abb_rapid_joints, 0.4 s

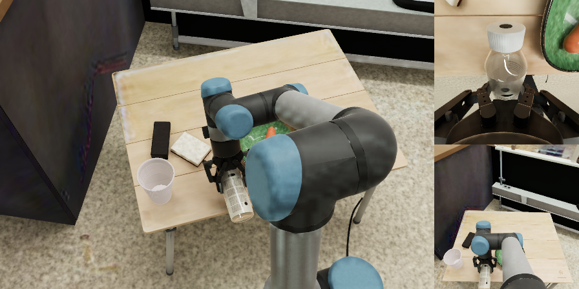R joints -181 -74 115 -100 -90 3, 375 127 73, -51 1 -86, -7 -100 3, 60. Camera -150 356 1171, 51 -18 -84, -33 -94 0
MoveAbsJ [-181.1,-74.2,115.0,-99.9,-90.0,3.4], vmax, fine, tool0;
g_MoveTo 59.6;

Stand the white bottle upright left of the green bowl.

MoveAbsJ [-178.2,-83.8,123.1,-114.6,-93.3,15.1], vmax, fine, tool0;
g_MoveTo 20.2;
